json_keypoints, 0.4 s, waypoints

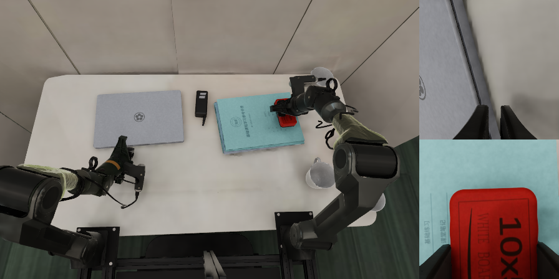R 426 -328 93, 35 4 -93, 10 -99 -1, 53. L 293 222 33, 67 -18 -72, -70 20 -69, 8. Camera -8 1 864, 38 -6 -92, -4 -100 5
{"right": {"points": [383.7, -333.0, 204.7, 422.5, -291.4, 92.9, 429.8, -364.1, 92.3]}, "left": {"points": [213.0, 243.2, 120.1, 283.2, 224.7, 23.5, 303.0, 219.1, 43.1]}}

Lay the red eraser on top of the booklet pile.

{"right": {"points": [371.0, -252.2, 185.2, 410.4, -214.6, 73.8, 418.4, -276.8, 73.3]}, "left": {"points": [213.2, 242.9, 120.1, 283.4, 224.5, 23.5, 303.1, 218.9, 43.0]}}
